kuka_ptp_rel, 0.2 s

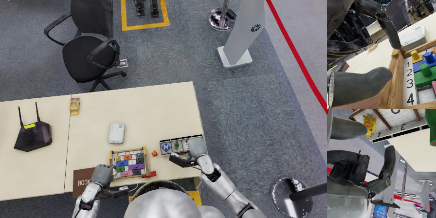R joints -14 -16 39 -93 67 10 26, 414 -145 128, 19 4 -98, 88 43 18, 30, tips -50 146 34, -14 180 84, -19 120 31, -40 123 35, -59 115 34. L joints 12 18 -10 -98 -76 -4 -9, 320 256 75, 35 -3 -94, -88 32 -34, 32, tips 44 -118 89, 41 -156 120, 16 -111 61, -1 -116 67, -23 -112 66. Camera 35 -6 1305, 46 -1 -89, -6 -100 -2

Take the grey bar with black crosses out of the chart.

R: PTP_REL {A1 3.52, A2 1.45, A3 -2.57, A4 0.80, A5 2.63, A6 -3.57, A7 -0.22}
R: GRIP(33.3)
L: PTP_REL {A1 -3.97, A2 -0.44, A3 -2.36, A4 1.29, A5 -1.08, A6 -3.24, A7 -0.66}
L: GRIP(30.4)
